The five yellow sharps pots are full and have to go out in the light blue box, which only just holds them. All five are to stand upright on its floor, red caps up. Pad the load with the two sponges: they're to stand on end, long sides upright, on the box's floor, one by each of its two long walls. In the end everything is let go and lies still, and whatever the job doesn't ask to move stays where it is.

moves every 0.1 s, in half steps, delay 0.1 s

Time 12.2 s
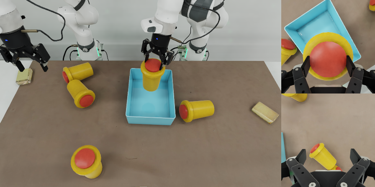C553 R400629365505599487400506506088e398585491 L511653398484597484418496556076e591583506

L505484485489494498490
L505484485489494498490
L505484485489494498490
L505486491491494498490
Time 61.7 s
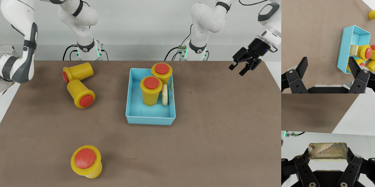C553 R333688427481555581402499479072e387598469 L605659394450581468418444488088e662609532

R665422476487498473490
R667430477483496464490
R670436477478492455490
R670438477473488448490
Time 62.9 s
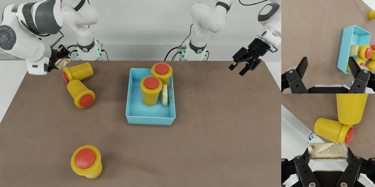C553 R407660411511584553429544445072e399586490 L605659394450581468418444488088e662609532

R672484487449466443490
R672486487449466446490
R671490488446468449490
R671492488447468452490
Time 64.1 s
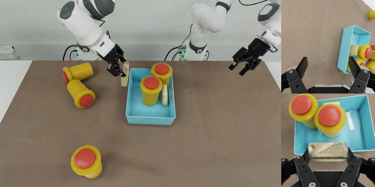C553 R482660397551586504492509401072e406582505 L605659394450581468418444488088e662609532

R546554489485496484490
R526544491489500488490
R512526495494502492490
R507510498495504493490
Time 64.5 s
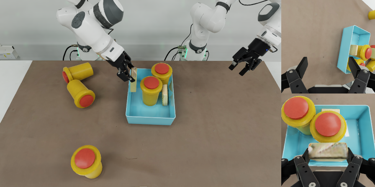C553 R490668396555583500498501400072e407583502 L605659394450581468418444488088e662609532

R507500501497504492490
R506498502498504493490
R506498502498506493490
R504500501498506493490
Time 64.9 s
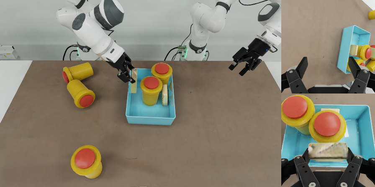C553 R490669395556583499498501400072e408583501 L605659394450581468418444488088e662609532

R503500503497504495490
R500500506
R498498506
R496496507
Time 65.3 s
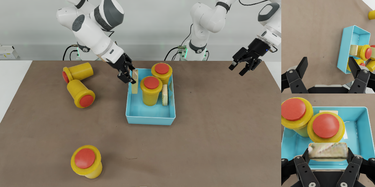C553 R491670395558582498496500400072e408583501 L605659394450581468418444488088e662609532

R496494505
R496494505
R499496502
hold
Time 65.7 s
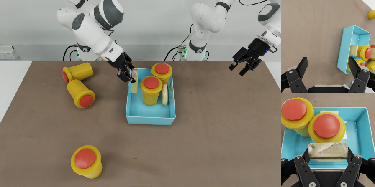C553 R491669396558582497496499400072e407582503 L605659394450581468418444488088e662609532

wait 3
R501512498
R503520500
R506544500
R508564499
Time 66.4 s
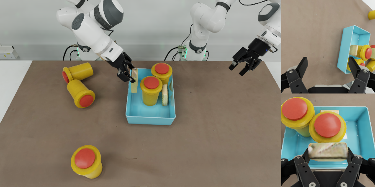C553 R490670396558582497496499400072e407582503 L605659394450581468418444488088e662609532

R511580496
R512590495
R512590492
R512584492
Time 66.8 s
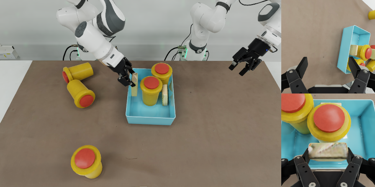C553 R491680397558582497495499400072e408583500 L605659394450581468418444488088e662609532

R511574491
R511566491
R511556491
R512550492
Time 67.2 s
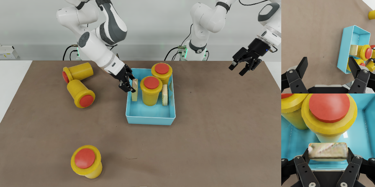C553 R491691397558582497495499400072e410585495 L605659394450581468418444488088e662609532

R512540492
R511536493
R511526493
R511520493
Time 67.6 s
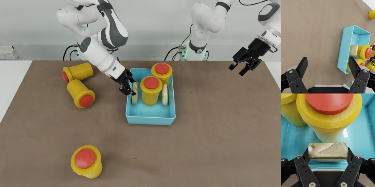C553 R491696397557582497495500400072e411586493 L605659394450581468418444488088e662609532

R511514493
R512510492
R511508493
R511508493
R511508493
R511508493
R511508493
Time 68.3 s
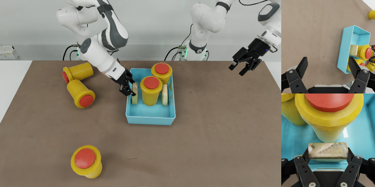C553 R491698397557582497495499400072e411586492 L605659394450581468418444488088e662609532

R511506493
R509504492
R508504494
R508504494
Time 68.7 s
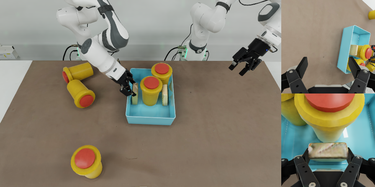C553 R491698397557582497496499400072e411586491 L605659394450581468418444488088e662609532

R505504494
R504504495
R500504497
R497504497
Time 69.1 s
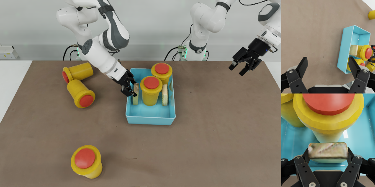C553 R492698396558581497496499400072e412586491 L605659394450581468418444488088e662609532

R497504497
R497504497
R497504497
R497504497
R496504499
R494504498
R494504498502500501516
R494504498502500501516
R494504498502500501516
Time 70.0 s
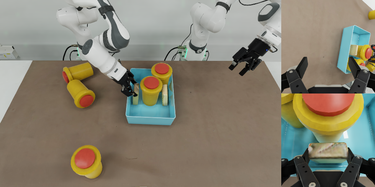C553 R493698396558581497496500400074e412587490 L605659394450581468418444488088e662609532

R494504498502500501512
R494496498
R494488498
R494486500
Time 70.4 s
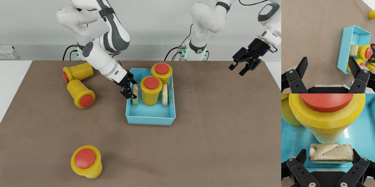C553 R493700396558581498496501400087e412587489 L605659394450581468418444488088e662609532

R495488503
R494492508
R492492509
R492494509
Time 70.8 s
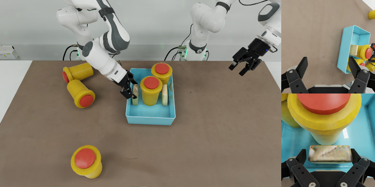C553 R493699395558581497495500400087e412587489 L605659394450581468418444488088e662609532

R492484509
R494474510
R492444509503502503500
R491418508506504505500
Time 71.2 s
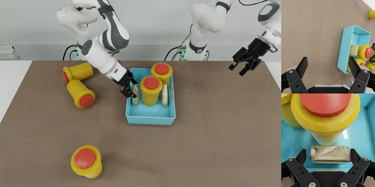C553 R493697395558581497497499400087e411586491 L605659394450581468418444488088e662609532

R457416495517514517500
R426422482526522528500
R403450469536532538500
R395476460540538545500
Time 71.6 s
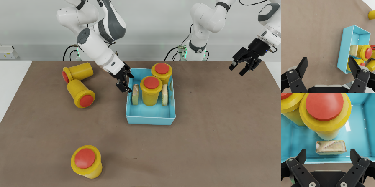C553 R485685395549587501491506401087e409584496 L605659394450581468418444488088e662609532

R399498455541542551500
R405510451540544555500
R415520446539546559500
R417526443537546561500
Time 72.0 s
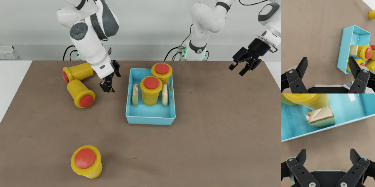C553 R466681392524596512468519407087e408585492 L605659394450581468418444488088e662609532

R417530437533548563500
R416532436529548567500
R417532437524544565500
R420532437519540564500
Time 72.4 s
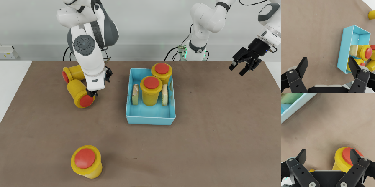C553 R448683387495596526440518422087e411592479 L605659394450581468418444488088e662609532

R430532443513532553500
R438530447509526542500
R460526458505518528500
R476520466503512521500
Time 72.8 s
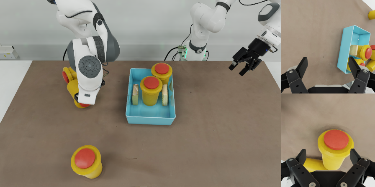C553 R434686381475590536425505434087e414600467 L605659394450581468418444488088e662609532

R495514475501506511500
R509512484499502507500
R516512487
R516512490
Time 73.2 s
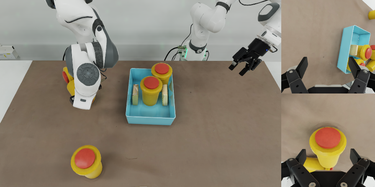C553 R430686378471588537422501437087e415604464 L605659394450581468418444488088e662609532

R516512490
R515512492
R512512492
R509512492
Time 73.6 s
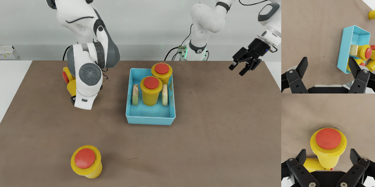C553 R431687378471588537422500437087e416604463 L605659394450581468418444488088e662609532

R502508494
R500502497
hold
R499496502
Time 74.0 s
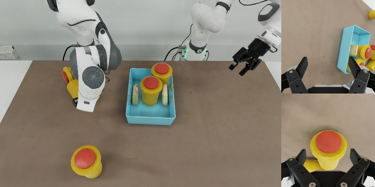C553 R432688377470588537422500437087e417606462 L605659394450581468418444488088e662609532

R500496503
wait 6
R499508504
R496516507
R492538512
R489560517
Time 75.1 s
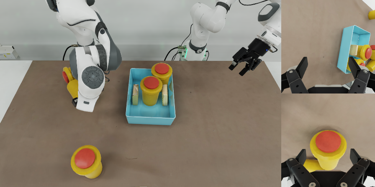C553 R432688377470588537422500437087e417606462 L605659394450581468418444488088e662609532

R483578520
R479584524
R474578528
R472566529
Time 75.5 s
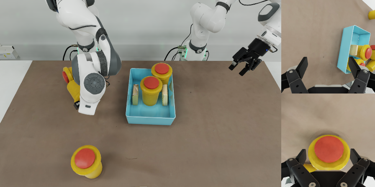C553 R431698379469587538423501437087e416606462 L605659394450581468418444488088e662609532

R475550529
R477536527
R481524523
R484516518
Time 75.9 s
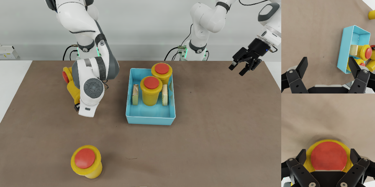C553 R428706383470587539422501437087e415605462 L605659394450581468418444488088e662609532

R488510514
R491506508
R492504506
R492504503
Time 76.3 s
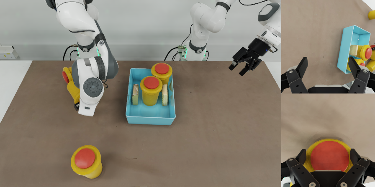C553 R427707384470587539423501437087e415604464 L605659394450581468418444488088e662609532

R492506503
R493504505
R495502503
hold
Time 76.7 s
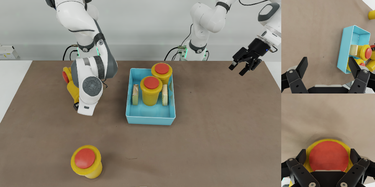C553 R426708384470588537422500437087e414603464 L605659394450581468418444488088e662609532

hold
hold
hold
hold
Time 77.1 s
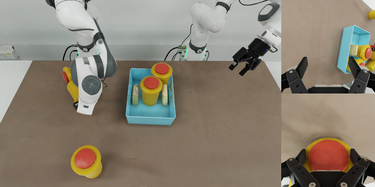C553 R426708385470588537422500437087e414602465 L605659394450581468418444488088e662609532

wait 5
R501502498503500500460
R501502498503500500460
R501502498503500500460
R501502498503500500460
